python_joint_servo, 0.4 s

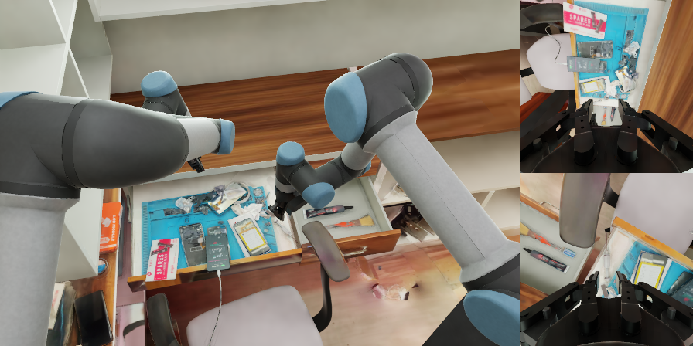R joints -170 -18 92 -164 -90 174, 580 -159 283, 1 0 -100, -28 96 0, 28. L joints -212 -36 79 -137 -101 -115, 685 75 532, -3 -21 -98, 99 -14 0, 42. Camera -119 229 1431, 59 -25 -77, -39 -92 0
right.servo_j([-2.960, -0.316, 1.608, -2.867, -1.573, 3.042])
right.gripper.move(0.028)
left.servo_j([-3.704, -0.636, 1.375, -2.396, -1.765, -2.003])
left.gripper.move(0.042)

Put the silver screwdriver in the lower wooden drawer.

right.servo_j([-2.962, -0.232, 1.548, -2.884, -1.574, 3.032])
right.gripper.move(0.027)
